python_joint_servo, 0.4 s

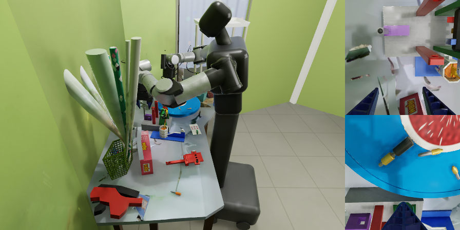R joints -45 -52 37 -105 -74 83 48, 347 -132 133, -1 26 -97, -100 -2 0, 0. L joints -70 39 -42 -78 73 94 131, 446 96 197, 1 -21 -98, -100 -3 0, 57. Camera 58 1124 886, 17 -81 -57, -98 -20 0
right.servo_j([-0.789, -0.905, 0.652, -1.831, -1.294, 1.446, 0.835])
right.gripper.move(0.000)
left.servo_j([-1.225, 0.679, -0.737, -1.361, 1.266, 1.637, 2.285])
left.gripper.move(0.057)

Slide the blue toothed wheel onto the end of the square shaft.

right.servo_j([-0.802, -0.885, 0.664, -1.831, -1.282, 1.451, 0.854])
left.gripper.move(0.058)
